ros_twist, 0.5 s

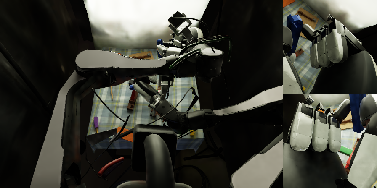R 429 -38 207, 84 -48 -26, -41 -87 28, 16, tips 45 94 66, 46 51 71, 24 75 6, 38 73 -9, 50 73 -26. L 461 -35 284, 15 69 -71, 84 -46 -27, 18, tips 38 -94 71, 39 -49 73, 23 -73 11, 38 -73 -4, 48 -73 -18. Camera -12 25 755, 50 1 -86, 3 -100 1

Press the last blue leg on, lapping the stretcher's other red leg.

right_twist: {linear: {x: 0.001, y: 0.004, z: 0.005}, angular: {x: 0.00, y: -0.04, z: 0.01}}
right_gripper: {position: 0.019}
right_thumb: {thumb_x: 0.000, thumb_y: 0.000, thumb_z: 0.000}
right_index: {index_x: 0.000, index_y: 0.000, index_z: 0.000}
right_middle: {middle_x: 0.000, middle_y: 0.000, middle_z: 0.000}
right_ring: {ring_x: 0.000, ring_y: 0.000, ring_z: 0.000}
right_little: {little_x: 0.000, little_y: 0.000, little_z: 0.000}
left_twist: {linear: {x: 0.000, y: 0.000, z: 0.000}, angular: {x: 0.00, y: 0.00, z: 0.00}}
left_gripper: {position: 0.000}
left_thumb: {thumb_x: 0.000, thumb_y: 0.000, thumb_z: 0.000}
left_index: {index_x: 0.000, index_y: 0.000, index_z: 0.000}
left_middle: {middle_x: 0.000, middle_y: 0.000, middle_z: 0.000}
left_ring: {ring_x: 0.000, ring_y: 0.000, ring_z: 0.000}
left_little: {little_x: 0.000, little_y: 0.000, little_z: 0.000}
